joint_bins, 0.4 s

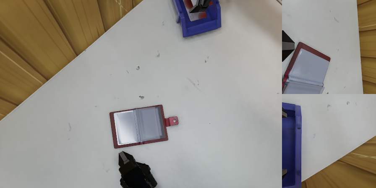R joints -45 -56 52 -63 -14 16 63, 506 -415 86, 19 40 -90, 90 -43 0, 84. L joints -8 35 -72 -115 49 11 65, 290 26 23, 75 -11 -65, -15 -99 0, 0. Camera 248 1 983, 15 -14 -98, -67 -74 0

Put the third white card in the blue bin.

128 150 132 171 136 100 123 173 128 128 128 128 128 128 128 0
